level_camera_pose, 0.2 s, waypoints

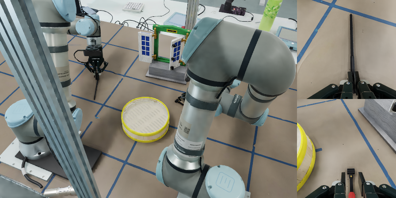R 166 872 830, -49 76 42, 66 0 76, 26. L -279 909 1013, 1 87 -48, -100 0 -2, 7. Camera 928, 0 73 68, 100 0 0
R541718457451576542566500576026 L430727503501587452400500498007

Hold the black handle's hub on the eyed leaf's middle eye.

R541727457449574544566500576026 L430727503501588452400500498000
